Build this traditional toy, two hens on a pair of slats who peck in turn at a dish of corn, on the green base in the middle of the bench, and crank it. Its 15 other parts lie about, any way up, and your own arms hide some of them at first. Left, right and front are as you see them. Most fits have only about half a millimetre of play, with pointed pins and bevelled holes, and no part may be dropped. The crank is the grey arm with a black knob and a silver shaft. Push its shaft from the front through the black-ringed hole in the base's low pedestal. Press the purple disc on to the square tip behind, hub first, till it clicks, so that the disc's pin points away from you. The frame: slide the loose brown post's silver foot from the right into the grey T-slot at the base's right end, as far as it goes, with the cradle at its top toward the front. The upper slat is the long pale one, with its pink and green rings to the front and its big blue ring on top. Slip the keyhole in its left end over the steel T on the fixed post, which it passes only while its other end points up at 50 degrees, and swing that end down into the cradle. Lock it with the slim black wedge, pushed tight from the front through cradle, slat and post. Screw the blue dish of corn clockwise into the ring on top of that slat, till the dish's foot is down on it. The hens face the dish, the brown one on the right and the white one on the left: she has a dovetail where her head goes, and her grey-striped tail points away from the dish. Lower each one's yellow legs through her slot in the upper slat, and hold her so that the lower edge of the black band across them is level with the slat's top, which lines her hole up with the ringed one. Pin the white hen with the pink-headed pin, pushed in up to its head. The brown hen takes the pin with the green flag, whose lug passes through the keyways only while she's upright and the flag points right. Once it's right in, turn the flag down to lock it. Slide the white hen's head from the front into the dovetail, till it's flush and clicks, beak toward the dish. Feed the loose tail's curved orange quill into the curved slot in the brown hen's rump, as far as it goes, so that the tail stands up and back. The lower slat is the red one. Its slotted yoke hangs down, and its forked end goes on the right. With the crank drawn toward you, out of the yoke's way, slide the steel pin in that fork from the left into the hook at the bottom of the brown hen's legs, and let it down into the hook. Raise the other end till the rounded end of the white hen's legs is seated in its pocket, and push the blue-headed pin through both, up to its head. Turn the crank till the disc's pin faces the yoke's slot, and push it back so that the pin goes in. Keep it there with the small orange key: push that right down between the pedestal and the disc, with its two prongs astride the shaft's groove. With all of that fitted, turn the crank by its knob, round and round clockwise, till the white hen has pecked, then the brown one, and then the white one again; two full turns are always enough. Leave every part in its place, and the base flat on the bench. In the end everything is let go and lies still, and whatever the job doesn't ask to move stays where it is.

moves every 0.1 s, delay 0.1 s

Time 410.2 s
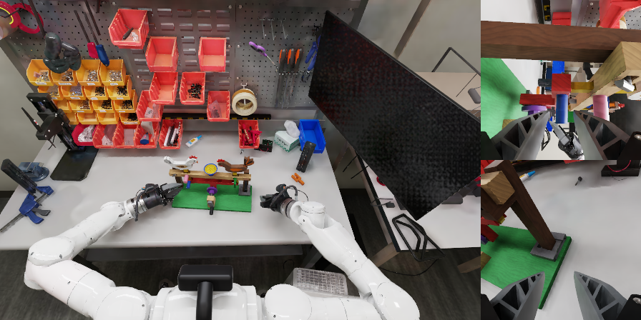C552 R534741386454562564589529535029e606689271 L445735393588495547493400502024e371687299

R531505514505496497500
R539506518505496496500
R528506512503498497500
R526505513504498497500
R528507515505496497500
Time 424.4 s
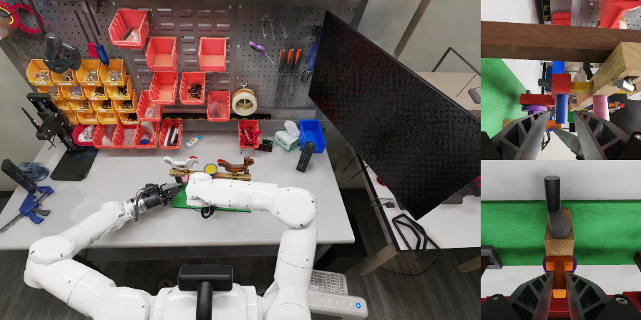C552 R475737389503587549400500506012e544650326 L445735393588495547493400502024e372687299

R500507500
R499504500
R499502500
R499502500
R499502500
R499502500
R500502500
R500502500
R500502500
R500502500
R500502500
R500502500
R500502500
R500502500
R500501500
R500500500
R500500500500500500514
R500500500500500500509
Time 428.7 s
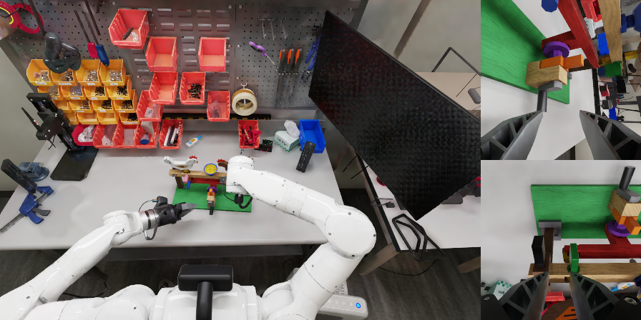C552 R508711386503588548400500505021e572643306 L462737368579541547546411500036e364692267

R526500503 L511506498501501507500
R530504503 L510512502501501509500
R533505503 L512512500501502509500
R526504502 L509511501501501508500
R515502501 L506507499500500505500
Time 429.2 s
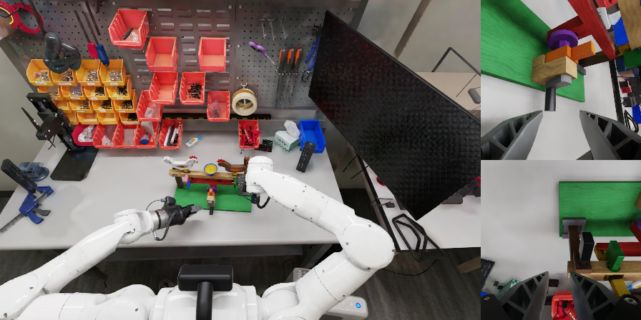C552 R522712387503587549400500505021e581646301 L467742368573551547558419498036e364688273

R506499501 L506509501500500505500
R502498502e498495496 L506511503500500505500
R502498502e498494496 L507512502500501505500
R502499502 L505511502500501505500
L503509502500500504500
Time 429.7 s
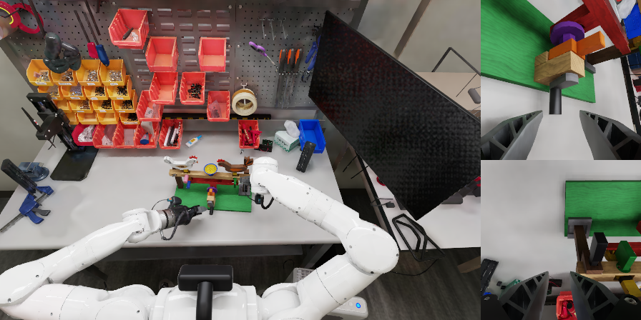C552 R524712387503587549400500505021e583646299 L471746369568556547565424497036e365684281

L502508503499500504500
L503508502499500504500
L503507503500500503500
L502506502500500503500
L501503502
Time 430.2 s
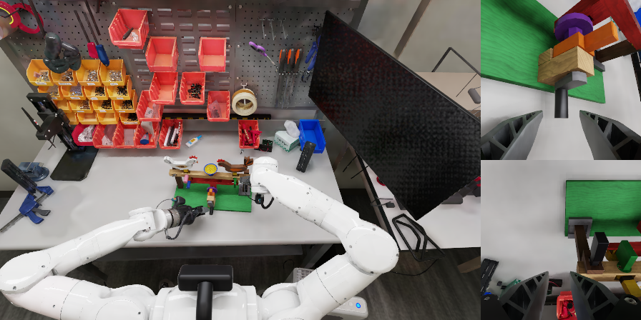C552 R525713387503587549400500505021e583647299 L472750370565561546570428497036e367681286

L500501501
hold
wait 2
L504505504
L508508507
L509509506
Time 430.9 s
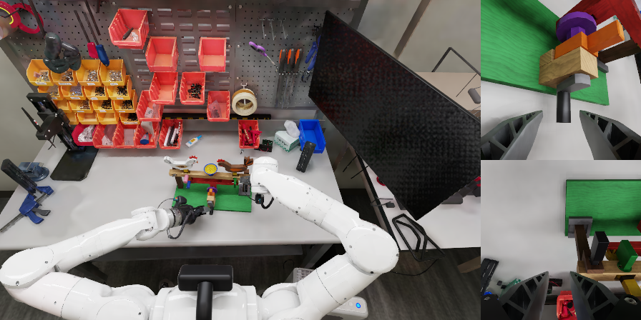C552 R525712387503587549400500505021e583646299 L474751372564561547571429497036e368680289

L506506504
L505505503
L506504503
L506505504
L505505504
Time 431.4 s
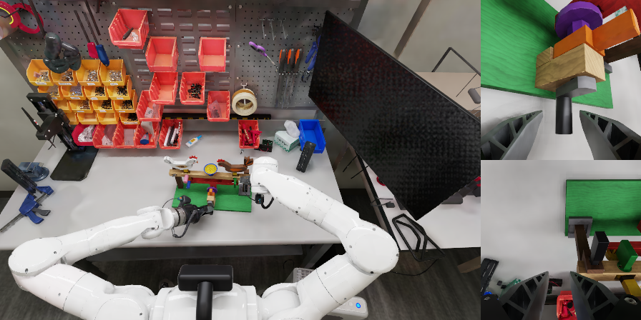C552 R525712387503587549400500505021e583646299 L477754374564562547571429497036e370678295

L505505503
L505503502
L503501501500500499465
L501500501501500499465
L500500501501500500478
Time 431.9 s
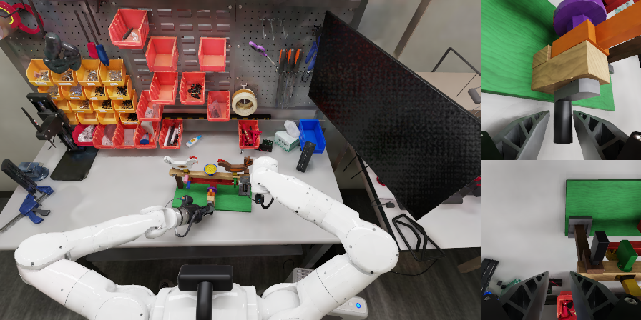C552 R525712387503587549400500505021e583646299 L479756375564561546570429497020e372678298

L499500500500500500485
L499500500500500500485
L499500500500500500485
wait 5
L496501501
L492502501
L487500501
L484498501
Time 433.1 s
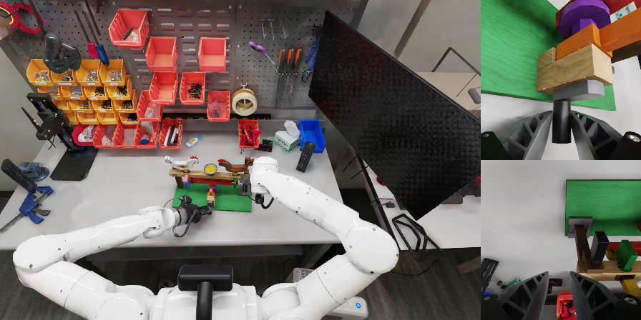C552 R525712387503587549400500505021e583646299 L476756375564561546570429496017e371678296

L483492502
L484488501
L489483501
L493480501
L500479500
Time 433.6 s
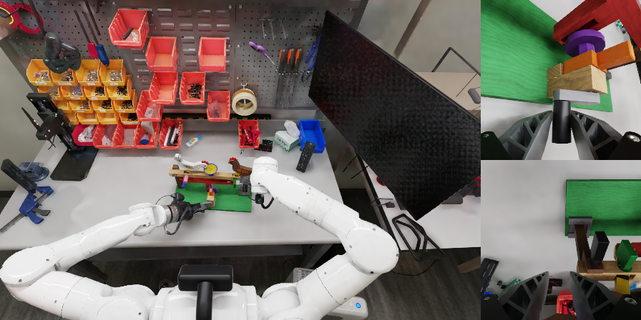C552 R525712387503587549400500505021e583646299 L470750375564561546570429496017e368679289

L505479500
L511482500
L516484500
L521489499
L524493499
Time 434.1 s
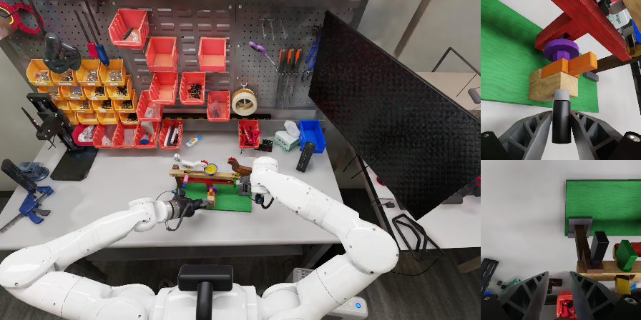C552 R525712387503587549400500505021e583646299 L474742375564561547570429497017e369677290

L521502498
L520508498
L516514499
L513518499
L506521499
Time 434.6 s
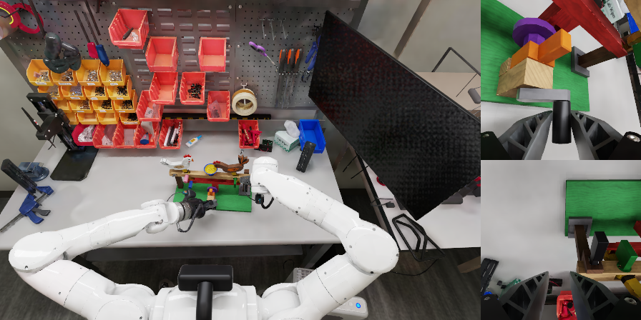C552 R525712387503587549400500505021e583646299 L483744375564561547570429496017e373674298

L501523499
L495523500
L489522500
L483517501
L480513501
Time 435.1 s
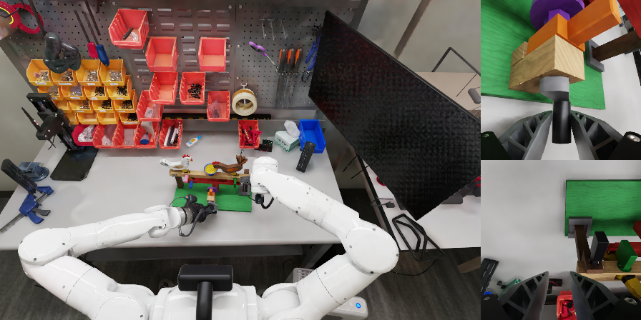C552 R525712387503587549400500505021e583646299 L482754375564561546570429496017e373676301

L479506502
L479500502
L480494502
L482489502
L487484501
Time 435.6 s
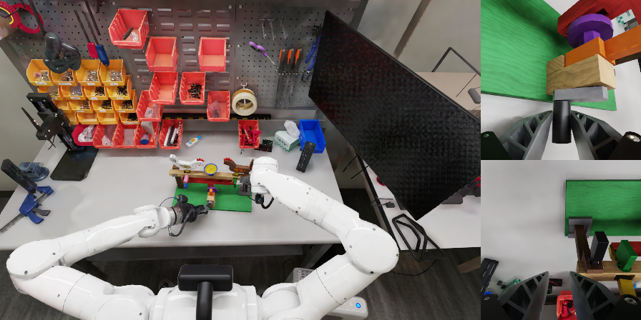C552 R525712387503587549400500505021e583646299 L472754375564561546570429496017e369679293

L491481501
L497480500
L502480500
L509482500
L513484499
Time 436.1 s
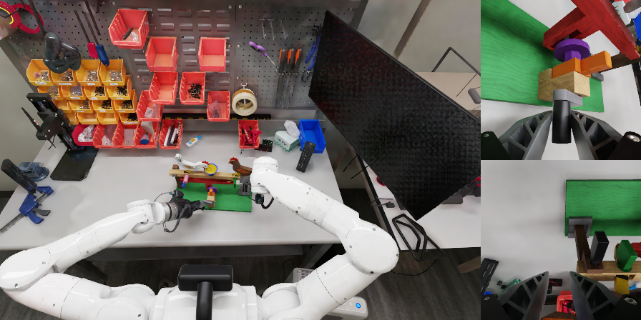C552 R525712387503587549400500505021e583646299 L470745376564561547570429497017e368678288

L519487499
L524490499
L523499498
L521506498
L517512499
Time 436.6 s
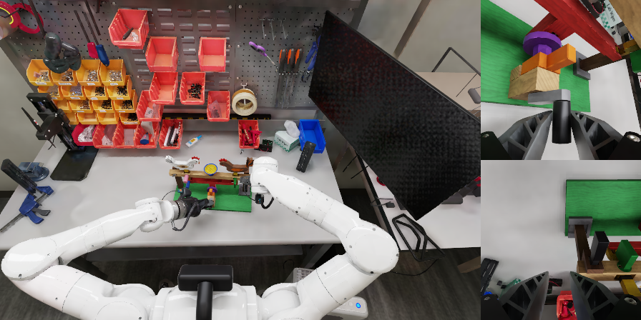C552 R525712387503587549400500505021e583646299 L479742375564561547570429496017e371674295

L515516499
L509520499
L504523499
L496523500
L492520500
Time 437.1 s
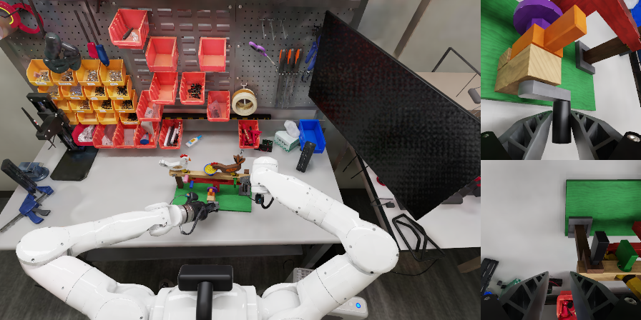C552 R525712387503587549400500505021e583646299 L484749375564560547570429496017e374674301

L493514500
L492509501
L491507501
L491506501
L492505501
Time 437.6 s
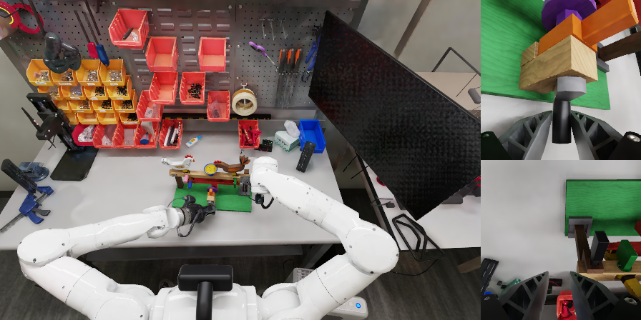C552 R525712387503587549400500505021e583646299 L481755375564561546570429496017e373676300

L494504501
L494502501
L493501500
L492501500
L496501500
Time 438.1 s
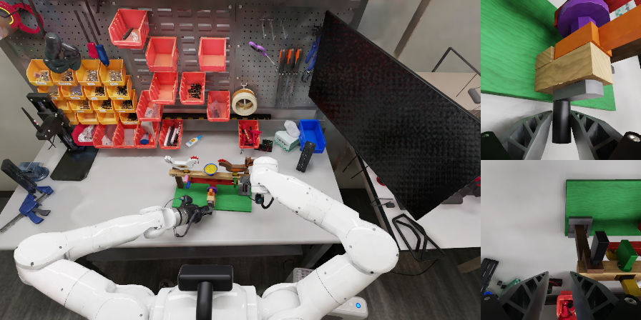C552 R525712387503587549400500505021e583646299 L477756375564561547570429496017e372677298

hold
hold
hold
hold
L500500500500499500514
L500500500500499500514
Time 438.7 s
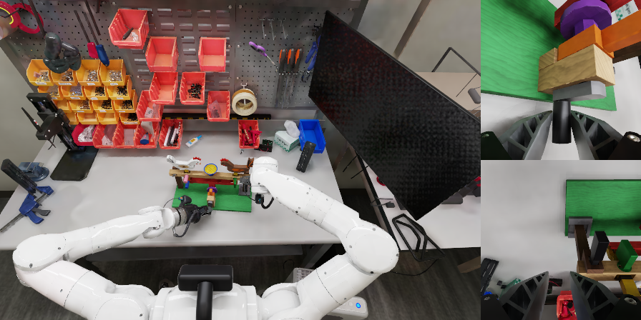C552 R525712387503587549400500505021e583646299 L477756375564561547570429496017e371677297

L500500500500500500512
hold
hold
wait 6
L492492494
L483484488
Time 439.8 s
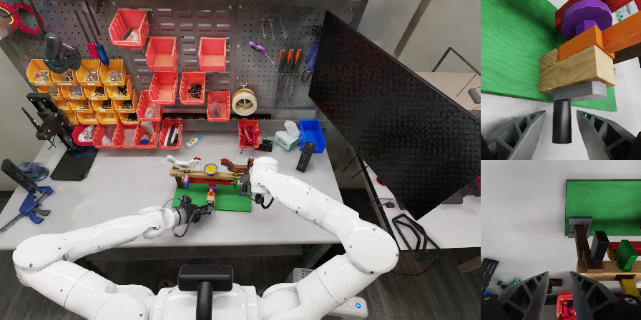C552 R525712387503587549400500505021e583646299 L476756375564561547570429497030e371678296

L474480490
L471480493
L480487499
L479495500
L470501499
